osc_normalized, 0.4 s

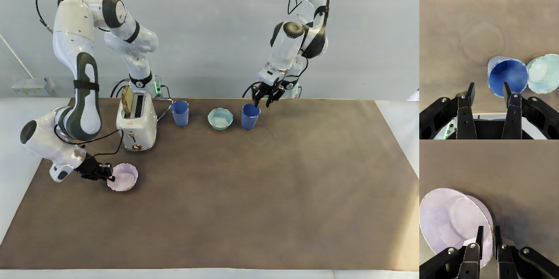R 637 -419 38, -2 37 -93, 7 -92 -37, 17. L 330 197 144, 1 -12 -99, 8 -99 12, 48. Camera 1047 -36 891, -58 1 -82, 0 100 1

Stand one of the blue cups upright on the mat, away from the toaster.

[-0.008, -0.059, 0.253, -0.006, -0.006, 0.008, -0.11, -0.001, -0.014, -0.113, 0.000, 0.000, 0.000, -0.10]
